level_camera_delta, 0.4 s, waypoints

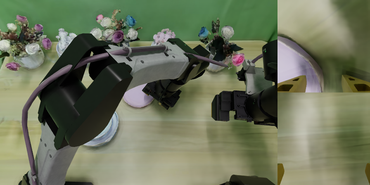R 247 457 188, 2 97 25, 100 1 -9, 93. L 50 570 292, -21 96 17, 79 27 -55, 39. Camera 589, -1 88 48, 100 1 0

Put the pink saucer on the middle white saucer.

R500500500500500500501 L492510493497499503461
